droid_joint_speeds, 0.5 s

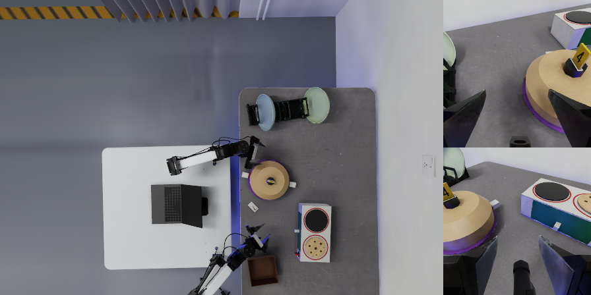R joints 44 53 30 -3 8 4, 259 -99 166, 74 50 -46, 55 -84 -1, 56. L joints 15 31 26 -28 23 19, 244 289 161, 83 -19 -52, -26 -96 -7, 88. Camera 63 333 2005, -1 0 -100, 100 -2 -1

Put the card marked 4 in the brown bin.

[0.14, 0.52, 0.61, -0.30, -0.21, -0.19, 0.37, 0.01, 0.34, 0.37, -0.36, 0.05, 0.25, 0.28]
